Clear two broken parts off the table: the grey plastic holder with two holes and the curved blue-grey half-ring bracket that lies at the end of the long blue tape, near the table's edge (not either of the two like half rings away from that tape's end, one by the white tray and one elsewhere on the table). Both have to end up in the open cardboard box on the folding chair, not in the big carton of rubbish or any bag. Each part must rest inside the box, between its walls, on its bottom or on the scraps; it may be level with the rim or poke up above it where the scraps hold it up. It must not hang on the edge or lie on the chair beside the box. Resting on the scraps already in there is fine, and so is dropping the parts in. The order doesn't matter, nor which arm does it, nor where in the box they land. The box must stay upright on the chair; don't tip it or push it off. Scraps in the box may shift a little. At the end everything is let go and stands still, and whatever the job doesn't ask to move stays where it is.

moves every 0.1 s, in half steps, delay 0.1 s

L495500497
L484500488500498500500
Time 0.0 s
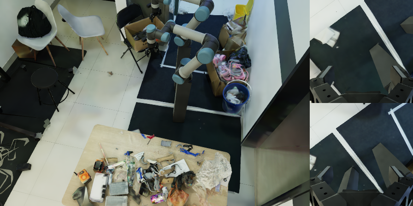C556 R500890765502600496572501570085 L492887641501600500571499571085

L466500475500494500500
L445502458500490500500
L428506436500488500500
L414512414500488500500
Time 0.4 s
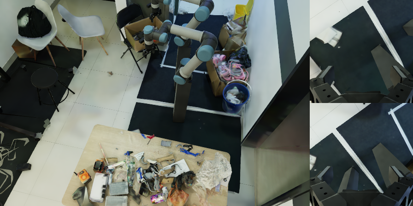C556 R500890765502600496572501570085 L485887635501600501568499574085

L407518389500486500500
L402528359500482500500
L404538328500480500500
L413550297500480500500
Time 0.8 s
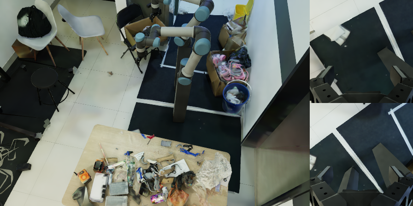C556 R500890765502600496572501570085 L468891614500600501560499580085

L431564268500480498500
L457578241500478498500
L487592221500476498500
L523602207500476500500
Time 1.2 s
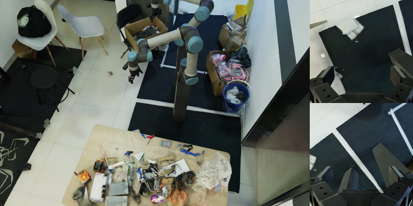C556 R500890765502600496572501570085 L456902571500600501549499587085

L526570310500486500500
L553576310500486500500
L582592288500486500500
L575582313500486500500
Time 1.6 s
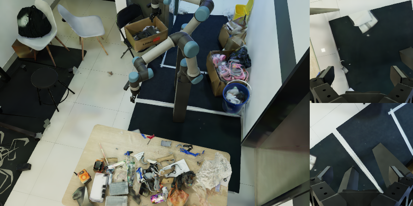C556 R500890765502600496572501570085 L465920523500600500537500593085

L594584328500488498500
L623596320500486498500
L612586342500488498500
L620584367500488500500
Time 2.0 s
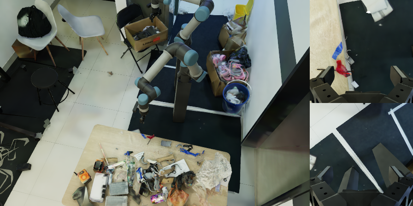C556 R500890765502600496572501570085 L481934494500600500530500595085

L638590368500488500500
L686618337500484500500
L671604371502486500500
L648588405502488500500
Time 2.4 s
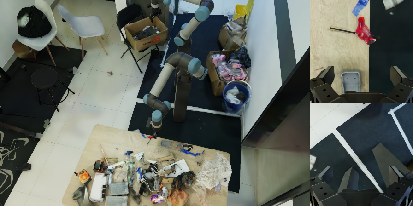C556 R500890765502600496572501570085 L511952466500600499521501598085

L614566437502492500500
L570542465
L532522485
L510510499
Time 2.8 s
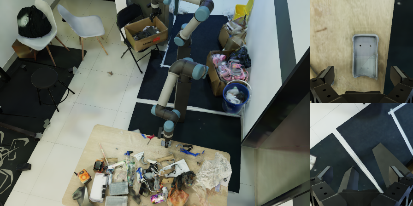C556 R500890765502600496572501570085 L526961457500600500518500598085

L502506502
L502506502
L502504502
L502506502
L500504502
hold
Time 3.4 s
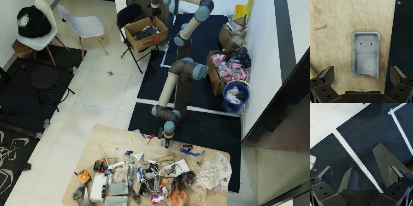C556 R500890765502600496572501570085 L527961457500600500518500598085

hold
hold
L507508505500502500487
L514516510500504500487
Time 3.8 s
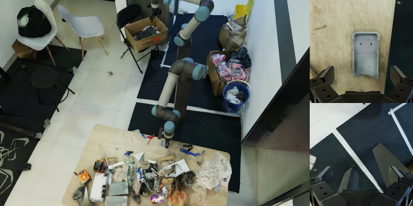C556 R500890765502600496572501570085 L527961457500600500518500598085

L513524508500504500487
L507528503
L500528500
L500530502
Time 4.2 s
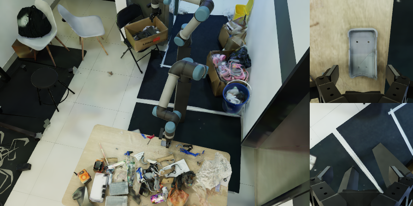C556 R500890765502600496572501570085 L528966458500600500520500598072

L500530502
L500524502
L500516502
L500506502
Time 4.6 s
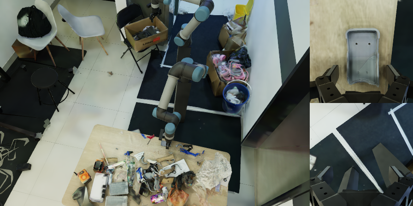C556 R500890765502600496572501570085 L528970459500600500520500598072

L500504502
L500502500500500500460
L500504500500500500460
L500502500500500500460
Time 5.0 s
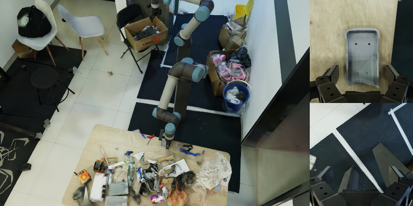C556 R500890765502600496572501570085 L528971459500600500520500598056

L500502500500500500460
L500500500500500500460
L500500500500500500460
L500486502500500500460
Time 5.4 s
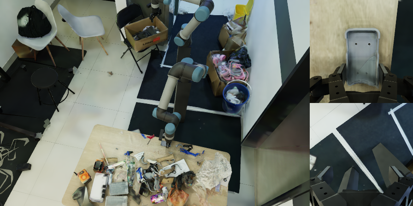C556 R500890765502600496572501570085 L528971459500600500520500598047

L500472500
L500442500
L500422498
L498406498
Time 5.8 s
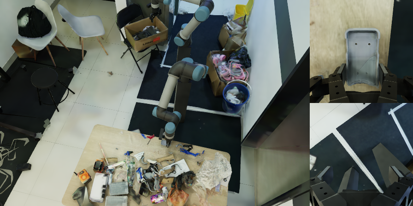C556 R500890765502600496572501570085 L529964459500600501520499598047

L497404496
L497434496
L497464496
L497488496
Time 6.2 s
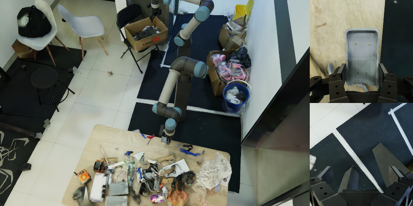C556 R500890765502600496572501570085 L529953459500600501520499598047

L499488496
L499488496
L500492498
L500494498
